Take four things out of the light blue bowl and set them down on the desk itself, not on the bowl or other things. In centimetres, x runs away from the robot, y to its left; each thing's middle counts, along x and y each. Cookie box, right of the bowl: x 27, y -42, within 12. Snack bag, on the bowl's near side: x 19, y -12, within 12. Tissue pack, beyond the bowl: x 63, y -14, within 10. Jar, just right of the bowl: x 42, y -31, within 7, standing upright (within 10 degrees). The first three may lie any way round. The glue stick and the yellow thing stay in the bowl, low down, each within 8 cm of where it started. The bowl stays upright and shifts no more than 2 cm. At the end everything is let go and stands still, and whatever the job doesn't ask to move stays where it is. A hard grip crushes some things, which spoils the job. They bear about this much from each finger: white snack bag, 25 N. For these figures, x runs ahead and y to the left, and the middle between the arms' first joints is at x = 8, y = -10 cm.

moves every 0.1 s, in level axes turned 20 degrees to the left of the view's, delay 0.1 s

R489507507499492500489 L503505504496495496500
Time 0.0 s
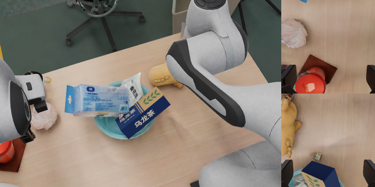C564 R560549320502600497501497400085e562460204 L436543321499600501501501400085e436461202

R478513514498485500489 L507510508492490492500
R468520520496478500491 L510515512488485488500
R461526524495474499500 L511519516485483486500
R459529527493473499500 L512521518483482486500
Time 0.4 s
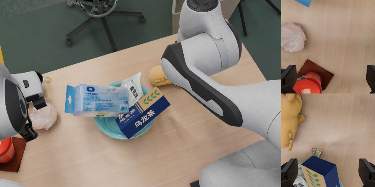C564 R555551322502600498514498401074e563459207 L438544322506600498509497400085e436460205

R460529529493472499500 L512521520482482486500
R461529530493472499500 L513520519481482486500
R462528530493473499500 L513519519481482485500
R462528530493473499500 L513518519482482485500
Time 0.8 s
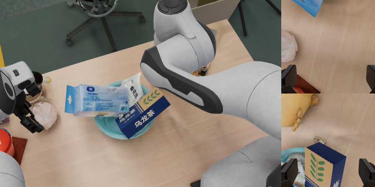C564 R544558328504600495540493408074e563455221 L441550326522597486524481405085e435455220

R462528529493473499500 L512517518482482486500
R462528529493472499500 L512517518483482486500
R462528530494472499500 L512517518483482486500
R462528530494472498500 L513517518483482486500
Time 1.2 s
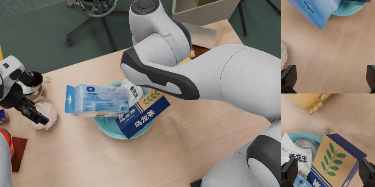C564 R532565335506599491562489422074e560453236 L444555331539590478536464414085e434453234

R463528530495472498500 L512517518483482485500
R464528530495472498500 L512517518482483485500
R464529530495472498500 L512517518482483485500
R475522523496479498500 L512517519483483486500
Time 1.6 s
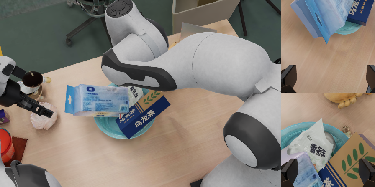C564 R521571342509599489580486442074e555454249 L448559335555579475543447427085e432453246

R485516517497487498500 L512518519483483486500
R495510511498493498500 L512517519483483486500
R501505507499496498500 L512517518483483485500
R502503505500497498500 L511516518484484486500
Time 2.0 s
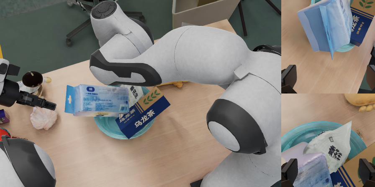C564 R516575346511599488586485452074e552455258 L451564339570567475546431444085e431455258

R503502503500497498500 L509514516485486487500
R503503503499497498500 L508512515487488489500
R503503503499497498500 L506507511491492492500
R503503503499497498500 L505506510492493493500
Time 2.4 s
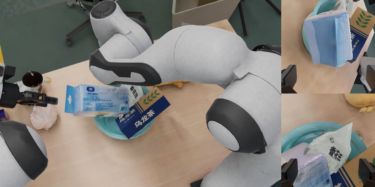C564 R516575346511599488587485452074e552455258 L454569343580556478544420459085e429458267

R503503503499497498500 L505504509492493494500
R503503502499497498500 L505504509492492493500
R502503502 L505505509492492493500
R501503501 L505506509492493492500
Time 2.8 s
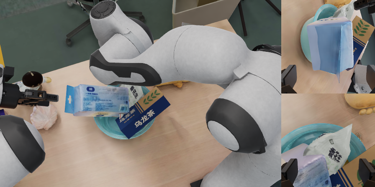C564 R516575347512599488587484454074e552455258 L455570345584551481543416466085e429459270

R501503501 L504506507493495494500
R501503501 L503504506495497495500
R501502501 L502502505496498497500
R501502501 L502500505497499497500
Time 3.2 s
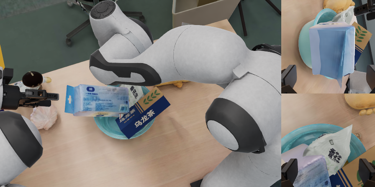C564 R516575347512599488587484454074e552455258 L456572346587547483541414471085e428461273

R500502501 L501499504497499498500
L501499504497499498500
L501500504497499498500
L502500503497499498500
L502500503497499498500
L502501503497499498500
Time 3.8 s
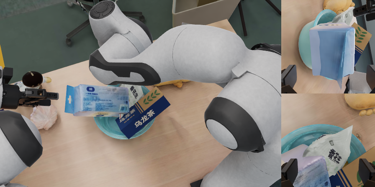C564 R516576347512598488587483454074e552456259 L456571346587547483541414471085e428461273

L502501503497499498500
L502501503497499498500
L502501503497499498500
L502501503497499498500
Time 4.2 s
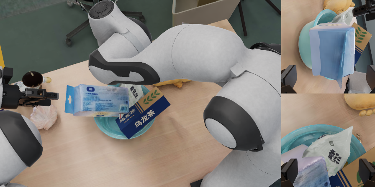C564 R516576347513598487588483455074e552456259 L456571346587547483541414471085e428461273

L501501503497499498500
L501501502
hold
hold
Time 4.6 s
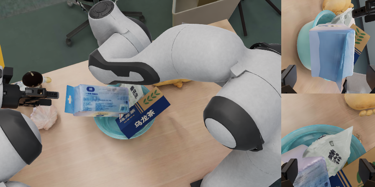C564 R516576347513598487588483455074e552456259 L456572347587545482540412473085e428461275

hold
hold
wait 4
R502514498 L511505498
R504529496 L522510495
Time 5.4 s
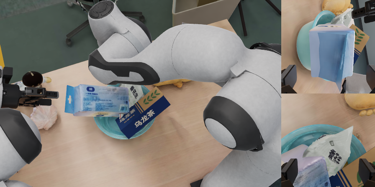C564 R516576347513598487588483455074e551456260 L456571347588545482540412474085e428462275

R506540494 L532516492
R507548494 L539521489
R507546494 L538523489501501503500
R507541495 L533522489502500503500
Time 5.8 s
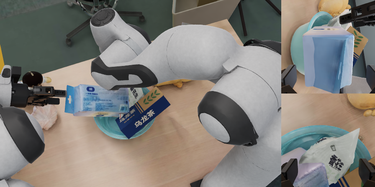C564 R517585346513598486588482456074e550457263 L464574346589543482538411475085e429462276

R506527497 L521516492503500503500
R506522497 L516514493503500502500
R505519497 L513513493503500502500
R505519496 L513513494503500502500
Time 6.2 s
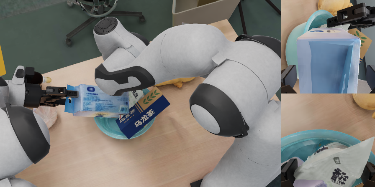C564 R518593345513598486588482457074e549459268 L471577345588543481538411476085e432462276

R505517496 L512513494503500502500
R504513496 L512513494504501502500
R504509497502502500500 L511512494504501502500
R504506498502502500500 L511512494504501502500
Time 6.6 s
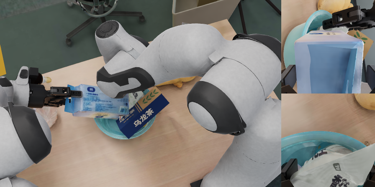C564 R518596344513598486589482457074e549460270 L474578344588543482539411477085e432462277

R503505498503502500500 L511513494504501502500
R503505498503502501500 L512513493504501502500
R503505498502503501500 L510512493504501502500
R503504498502503500500 L507511494504501502500
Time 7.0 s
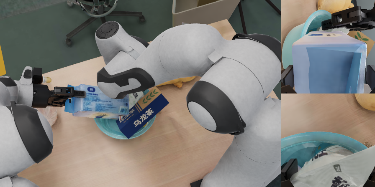C564 R518597344513598486589482458074e549460270 L477580344588543481539411477085e433462277

R503504498502503500500 L505509495504501502500
R503504498502503500500 L503508495504501502500
R503504498502503500500 L503508496504501502500
R503504498502503500500 L503508496504501502500
R503504498502503500500 L503508496504501502500
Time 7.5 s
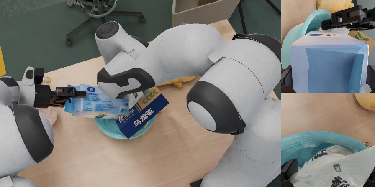C564 R518597344513598486589482458074e549460270 L477580344588543481539411477085e433463277

R503503498502502500500 L503508496504501502500
R503502499 L503508496504501502500
L503507495504501502500
L502504496503500501500
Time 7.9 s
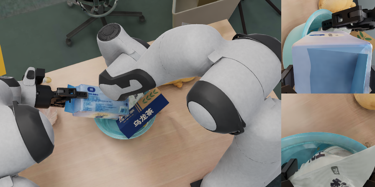C564 R519598344513598487588482456074e549460270 L478582343588544482539411475085e433463277

L500501497
hold
L498498499
L498498499
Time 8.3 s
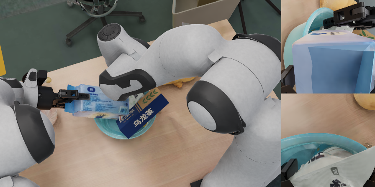C564 R519598344513598488588483456074e549460270 L478583343588545482540412474085e434463277

L498498499
L499498499
R500498499 L499498499
R500498499 L499498499
R500498499 L499497499
R500498499 L499497499
R500498499500500500484 L499497499500500501460
R500498499500500500484 L499497499500500500460
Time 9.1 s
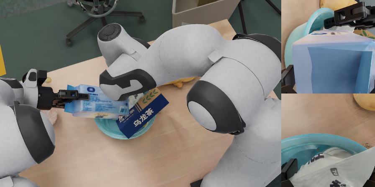C564 R519598344513598488588483456073e549460270 L478583343588545483540412473084e434462277

R500499499500500500486 L499497499500500500460
R498500498 L500499498499500500460
R498501498 L500499499499501500460
R498501498 L500499499499501500460
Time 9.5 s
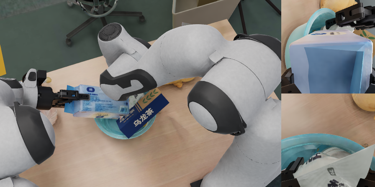C564 R519598344513598488588483456059e549459269 L478583343587545483540412473073e434462277

R498500498 L500499499499501500460
R498500498
R498500498
R498500498
R498500498
R498500498
R498500499
R498500499 L489489501
R499500499 L478479503
R499500499 L470467505
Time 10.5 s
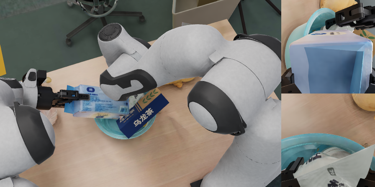C564 R519598344513598488588483456059e549459269 L478582343587545482540412473072e433462276

L464458508
L471461507
R500494499 L478457506
R500488499 L483455504
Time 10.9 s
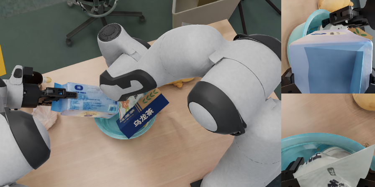C564 R519598344513598488588483456059e549459269 L469574344587546482540413472072e431460273

R500482499 L485450503
R500482499 L488459502
R499471499 L491472502
R499464498 L494484500
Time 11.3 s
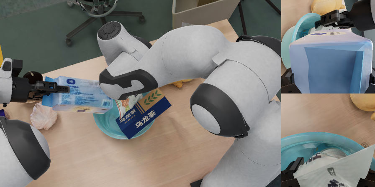C564 R519595344514598489588483456059e550458267 L465563345587546482540413472072e430458267

R498466499 L496492499
R497465500 L497495499
R496468501 L497495499
R496472501498500502500 L497495499
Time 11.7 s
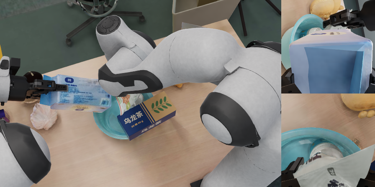C564 R520586344515598490588482455059e551456261 L465561345587546482540413472072e430457265

R495476501498500503500 L497495500
R494479502498500503500 L498496501
R494482502497500503500 L498497502
R493484502497499503500 L500498501
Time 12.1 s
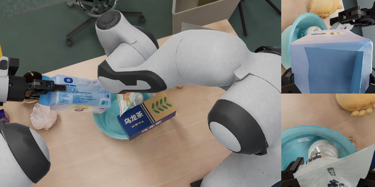C564 R521580343515598490587482454059e553455257 L464560345587545482540412474072e430457265

R493485502497499503500
R493485503497499503500
R493485502497499503500
R493488502497499503500
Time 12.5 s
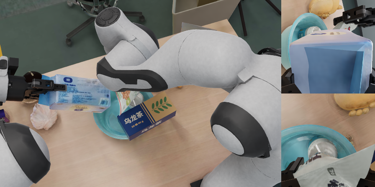C564 R521577343515598490587482454059e553455255 L464560345587545482540412474072e430457265

R493490502497499503500
R494493502497499503500
R494494502497498503500
R494494502497498503500
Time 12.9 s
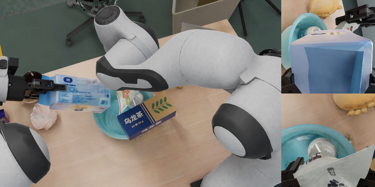C564 R521575343516598490587481454059e553454254 L464560345587545482540412474072e430457265

R493494502497498503500
R493494502497498503500
R494494502497499503500
R494494503497499503500
R494494503497499503500
R494494503497499504500
R494495503497499504500
R494495503497498503500
R494495503498498503500
R495495503498498503500
R495495503498498503500 L509494509503500508490
R495495503498498503500 L518489518506500515490
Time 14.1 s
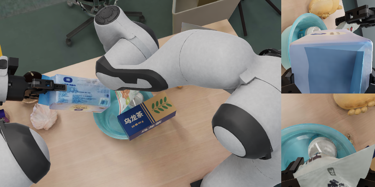C564 R520575343515598490587482454059e553454254 L464560345587545482540412474072e431457265

R489493489498495503500 L524485523508499520490
R484492475497491503500 L527483524509499520490
R480492463498489503500 L524484522509499519490
R479492453498487502500 L520487521508499517490
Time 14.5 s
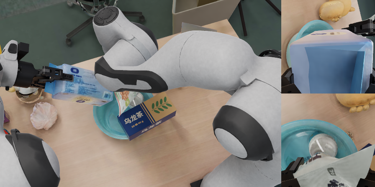C564 R519575341515598489589482457059e553454253 L470556351577561484555423468073e433455259

R478493447499487502500 L520489522507498516490
R480493447499487502500 L520490522507498516490
R483494447499487502500 L521494523507499516490
R487495448499487502500 L520496523508499517490
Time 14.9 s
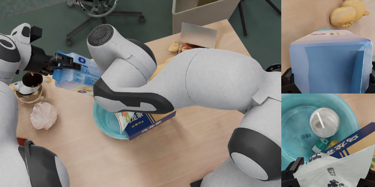C564 R512573328517598491593481468059e555453243 L477551356566574489567435464072e436454254

R489495450499487502500 L519498523508499516490
R492497449499487502500 L521503523508499516490
R495499448499487502500 L522506523507499516490
R497500449499487502500 L523510523507499516490
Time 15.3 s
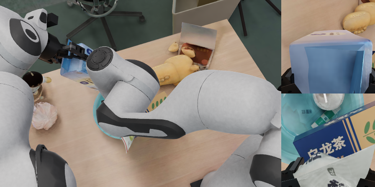C564 R508573314518598492596481480059e558453233 L483549361552585494577451459072e438454253

R499501448499487502500 L525514524507499516490
R500502448499487502500 L527519526507499516490
R500502449499487502500 L528523527507499516490
R500510452499488502500 L529526529507500516490
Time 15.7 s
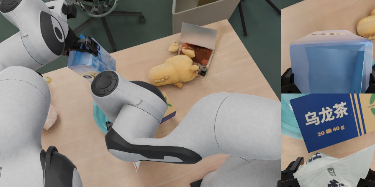C564 R507574299519598494598481492059e564454224 L490550365535594501585468457072e441454255

R500517455500488503500 L531527530507500516490
R500521460500490503500 L529525529506500514490
R499531474500492503500 L527526527506500513490
R498539485500495503500 L524528526505500513490
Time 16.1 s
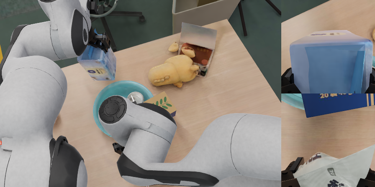C564 R508579286519598496598481502059e568456218 L497555370518598507589487456073e444456260

R497544494499498502500 L522529524505500513490
R496550497 L519531521504500508490
R494554498497500501500 L517532518502501504490
R494552499497501500500 L512531515
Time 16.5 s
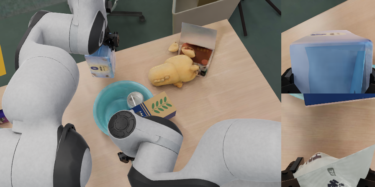C564 R509590284517599499598483506059e566455221 L503561374505599512590501456073e448459267

R494548500497501500500 L507534513
R495543501497501499500 L505537511
R495530502 L505530510
R495527503 L504531508
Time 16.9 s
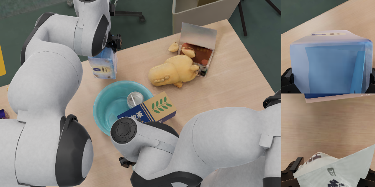C564 R509602283516599497599484506059e556453232 L504568376504599512589501455073e449461271

R493523504 L503530507
R492522505 L503530506
R492518504 L502525505
R492513503 L501524504
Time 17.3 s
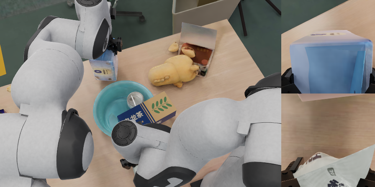C564 R509608283517598497598483506059e551453239 L505573377504599511589501455073e450462274

R491509503 L501522503
R490506504 L501522503
R491505505 L500522503
R491505505 L500523503
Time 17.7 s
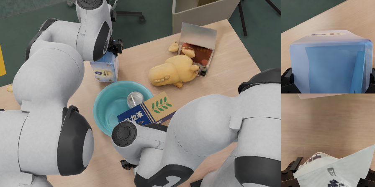C564 R509610282517598496598483506059e549453242 L505576377504599511589501455073e451463276

R492505504 L500523503
R492505504 L500521503
R492505504 L500518503
R492505504 L500515503
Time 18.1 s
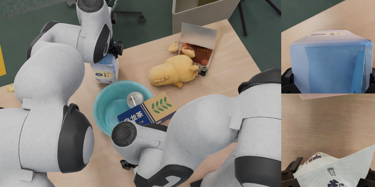C564 R509609282517598496598483506059e549453242 L505579377504599511589501455073e451464277

R492505504 L500513503
R492505504 L500512503
R494505502 L500511502
R497504501 L500508501
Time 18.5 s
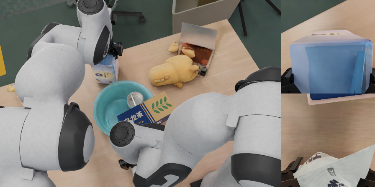C564 R508610283517598496598483505059e548454244 L505581377505599512589501455073e452465278

R499502500 L500504501
hold
hold
hold
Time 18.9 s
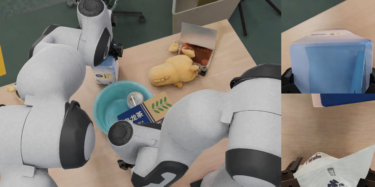C564 R507611283517598495598483505059e547454246 L505583377505599512589501455073e452465279

hold
R500499501501500500514 L500499500500500500514
R500499501501500500514 L500499500500500500512
R500499500500500500513 L500499500500500500512
L500499500500500500508
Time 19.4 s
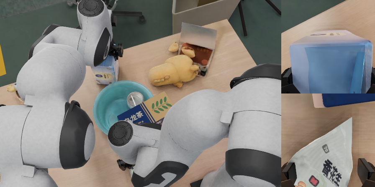C564 R507611283517598496598483505072e547454246 L505583378505599512589501455081e452465279

hold
hold
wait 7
R501477500500500501500 L500481500
R501455500 L500463500
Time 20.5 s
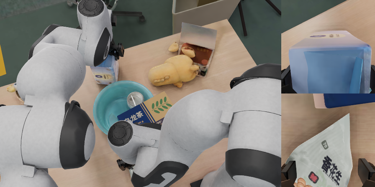C564 R507611283517598495598483505073e548454244 L505583378505599512589501455085e452465278

R500434501501499503500 L500446499
R498418502504498504500 L499435496
R502413502505498506500 L500432494
R507413501505499507500 L501434492
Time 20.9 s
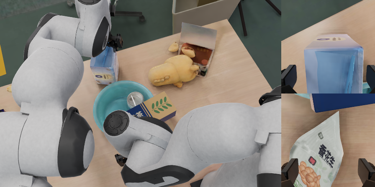C564 R507596284518598493598483504073e557454230 L505569380504599514589503455085e450462274

R514431503504500513500 L503456492
R518448504503501519500 L504477492497501498500
R524467506503501524500 L505495492497501497500
R529480505502502526500 L505504493496501497500
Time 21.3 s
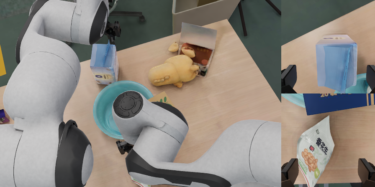C564 R509575287507600496600493502073e574460208 L504554379503599516590505456085e449459268

R532487504503502527500 L505506493496501497500
R536488508505502527500e308639369 L505506493496502498500
R542488517508504526500e251668404 L504506493496502498500
R548489525511505527500e227680462 L504506493497502498500
